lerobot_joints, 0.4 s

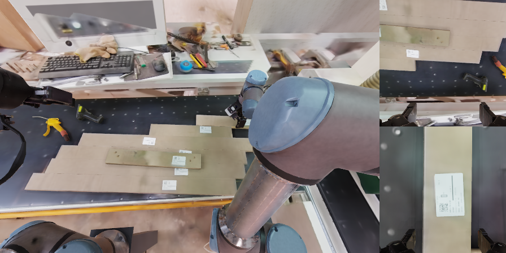R joints 72 -68 113 -135 -91 -101, 550 -317 28, 0 0 -100, -99 11 0, 87. L joints 71 -126 112 -103 -82 -14, 377 328 420, 47 -2 -88, 4 100 0, 88. Camera 74 -8 762, 52 -5 -85, -6 -100 2
{"right_j1.pos": 72.4, "right_j2.pos": -68.2, "right_j3.pos": 113.3, "right_j4.pos": -135.1, "right_j5.pos": -90.6, "right_j6.pos": -100.9, "right_grip.pos": 99, "left_j1.pos": 71.0, "left_j2.pos": -125.6, "left_j3.pos": 112.5, "left_j4.pos": -103.1, "left_j5.pos": -82.4, "left_j6.pos": -14.5, "left_grip.pos": 100}

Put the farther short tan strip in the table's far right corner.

{"right_j1.pos": 72.5, "right_j2.pos": -66.8, "right_j3.pos": 113.8, "right_j4.pos": -136.9, "right_j5.pos": -90.6, "right_j6.pos": -100.9, "right_grip.pos": 100, "left_j1.pos": 71.0, "left_j2.pos": -125.6, "left_j3.pos": 112.5, "left_j4.pos": -103.1, "left_j5.pos": -82.4, "left_j6.pos": -14.5, "left_grip.pos": 100}
